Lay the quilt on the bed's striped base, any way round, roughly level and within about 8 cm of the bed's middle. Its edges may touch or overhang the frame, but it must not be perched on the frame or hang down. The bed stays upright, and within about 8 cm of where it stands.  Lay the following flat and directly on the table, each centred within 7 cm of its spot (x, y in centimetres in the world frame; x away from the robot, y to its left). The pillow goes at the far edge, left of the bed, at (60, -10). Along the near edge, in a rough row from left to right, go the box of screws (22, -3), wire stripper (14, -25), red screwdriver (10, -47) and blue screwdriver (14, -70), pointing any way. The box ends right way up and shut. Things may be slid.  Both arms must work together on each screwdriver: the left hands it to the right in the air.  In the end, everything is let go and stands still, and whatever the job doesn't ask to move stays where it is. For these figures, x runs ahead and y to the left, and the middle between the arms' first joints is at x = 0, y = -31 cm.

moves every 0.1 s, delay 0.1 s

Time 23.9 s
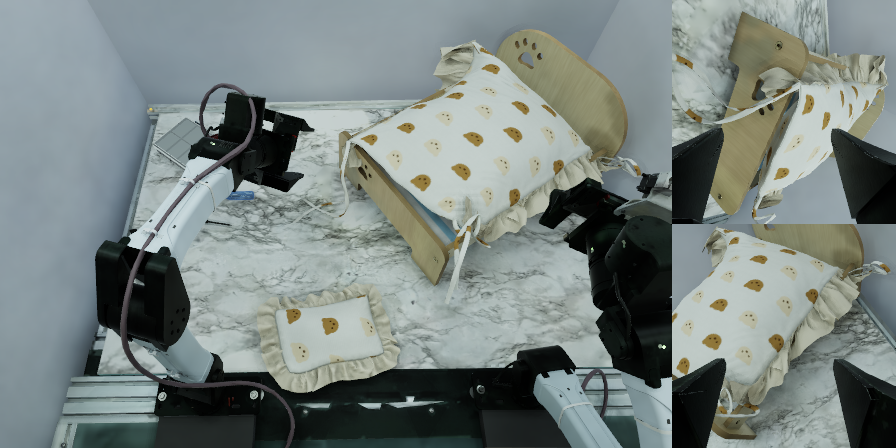C560 R595652350525519595592525471092 L477685402527572564526430567091

L455549476475497514500
L449549477474496514500
L455545478476497513500
L454545475475497513500
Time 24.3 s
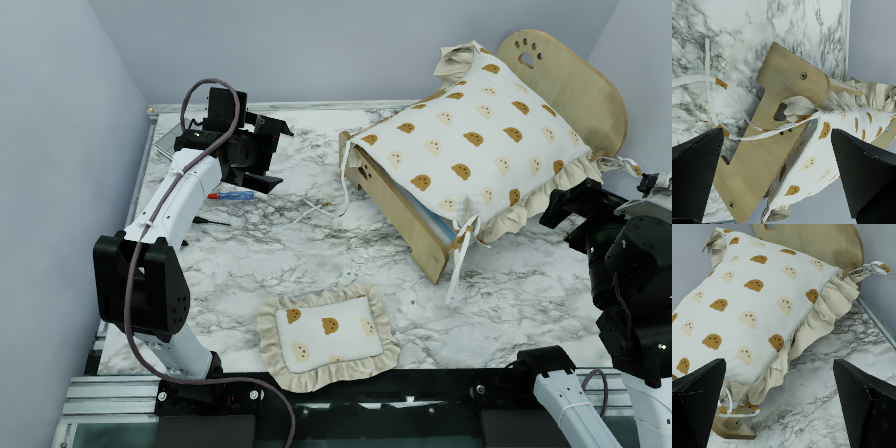C560 R595652350525519595592525471092 L466690402519579558526439575091

L455545472474497513500
L449545472473496513500
L456542472475497511500
L455542469474497511500
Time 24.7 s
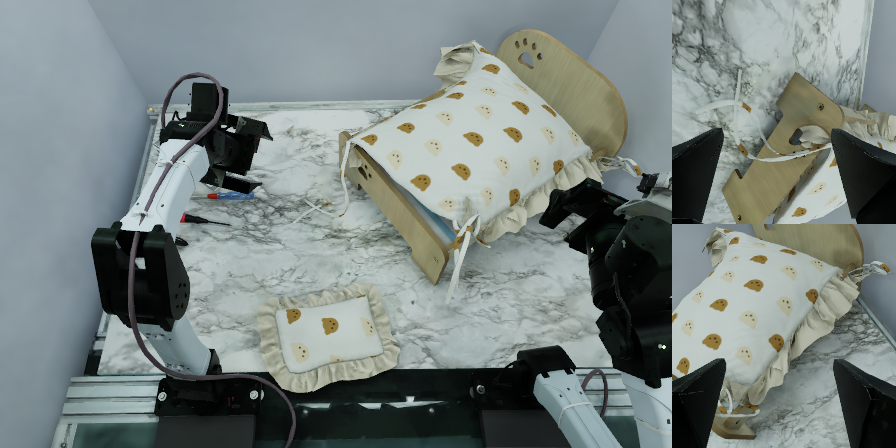C560 R595652350525519595592525471092 L456693402511585552526447581091

L455541467474498511500
L450540468472497511500
L457538468474497510500
L457538466473497509500
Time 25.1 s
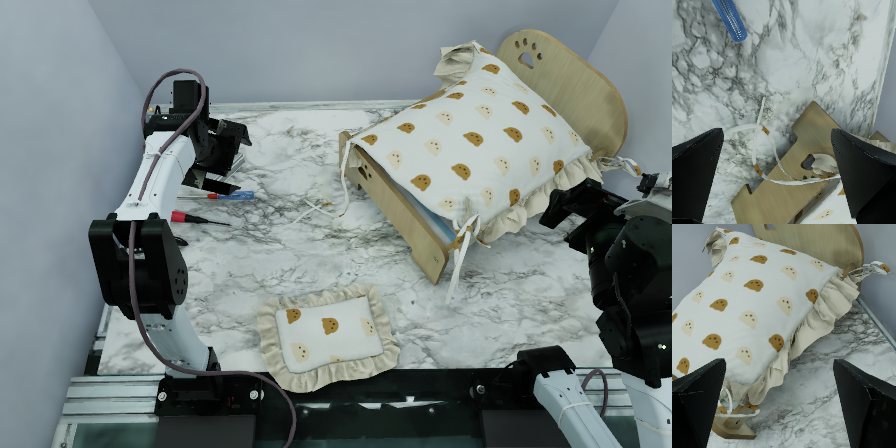C560 R595652350525519595592525471092 L442698403501590543524458587091

L458537463472498509500
L452536463471497509500
L458534464473497508500
L459536461472497508500
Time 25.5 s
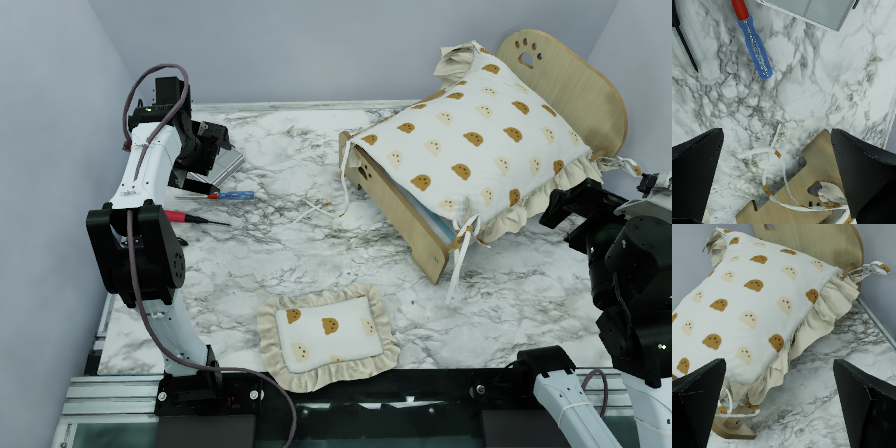C560 R595652350525519595592525471092 L432701403495593536522466591091

L460536459472498507500
L456537460471497507500
L463534460473498506500
L467537459473498505500
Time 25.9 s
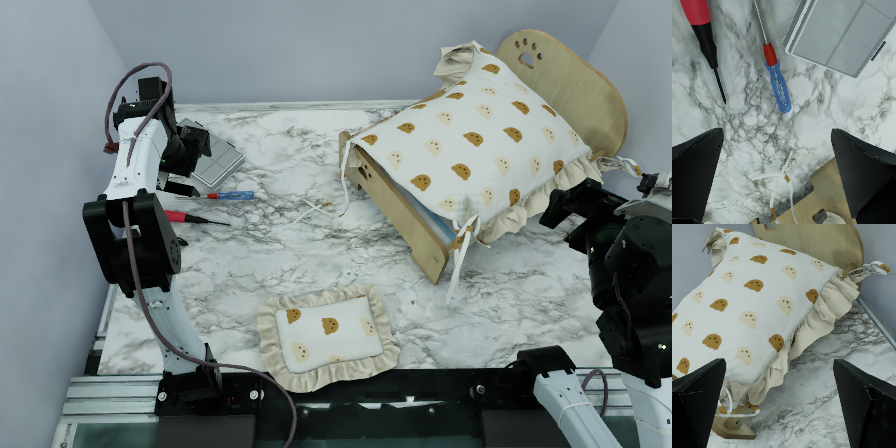C560 R595652350525519595592525471092 L420706402487596527518476595091

L475538459474500504500
L477538461475500503500
L479535462477500502500
L485534462478500501500
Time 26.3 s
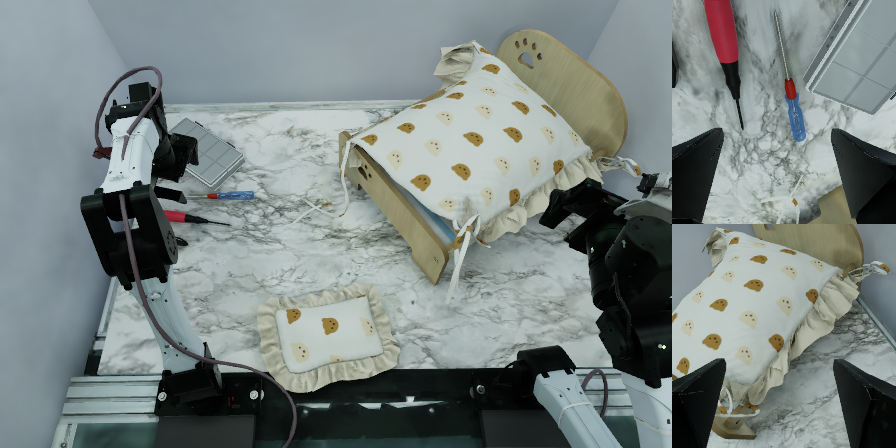C560 R595652350525519595592525471092 L412711401483597519516484597091

L492531464481501501500
L497531465482502500500
L498533465482502500500
L499535463481502499500
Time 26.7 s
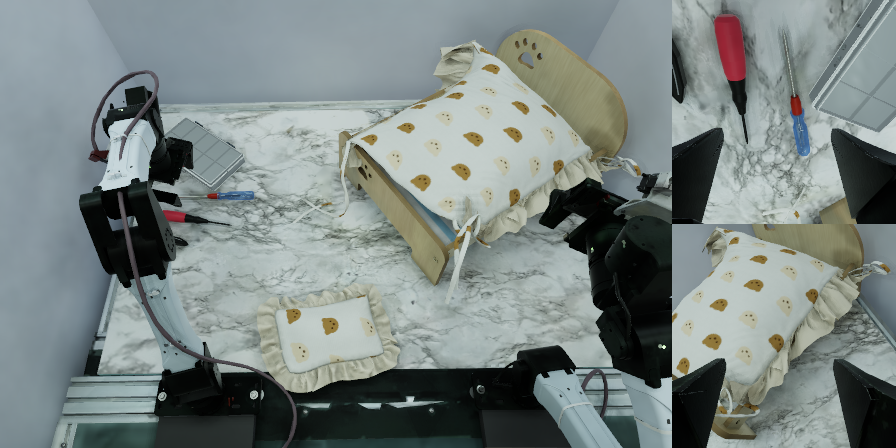C560 R595652350525519595592525471092 L409714401481597517516486598091

L499534462481501499500
L499535462481501499500
L499536461480501498500
L499535461480501498500
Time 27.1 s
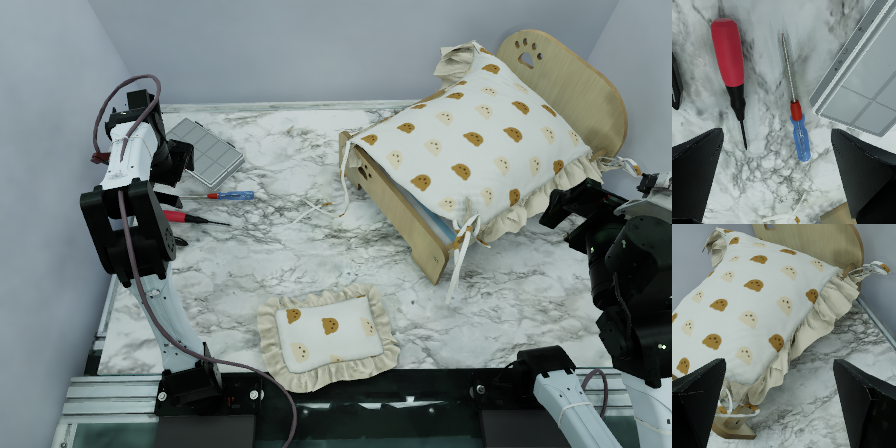C560 R595652350525519595592525471092 L409716401480596518516485598091

L500533461480501498500
L500530460481501498500
L500528459481501498500
L500527459481501498500
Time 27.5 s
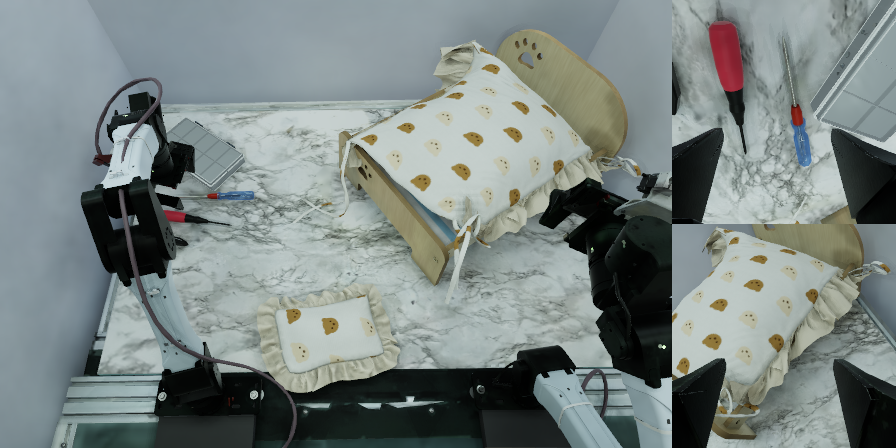C560 R595652350525519595592525471092 L409719401480596517516486598091

L500526460481501498500
L500524460481501499500
L501522463482501499500
L502519466483501499500
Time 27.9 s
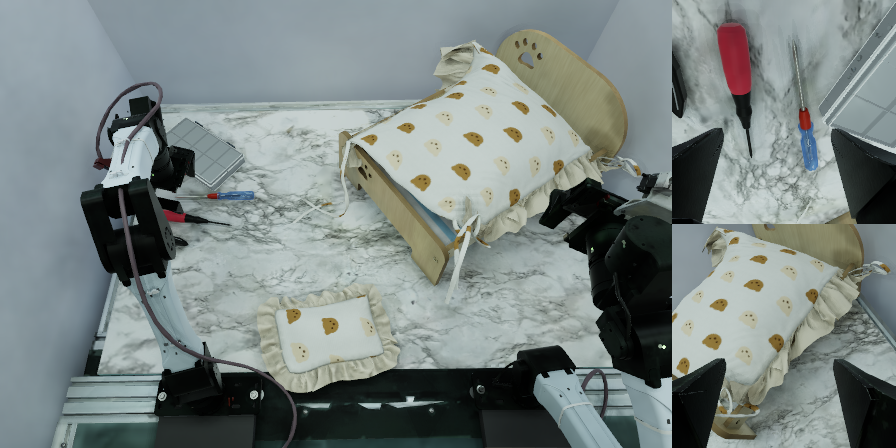C560 R595652350525519595592525471092 L409720400480597515516488598091

L502518466484501498500
L503518467484502498500
L503518467484502498500
L503518467484501498500
L503518467484501498500
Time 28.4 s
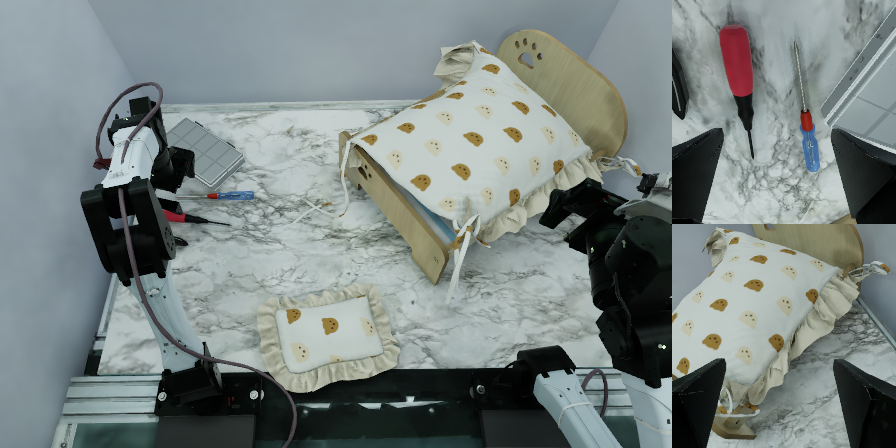C560 R595652350525519595592525471092 L408720400480597515516488598091

L503518467484501498500
L503518467484501498500
L503518467484501498500
L503518467484501498500
L503516470485501498500
L502511474488500498500
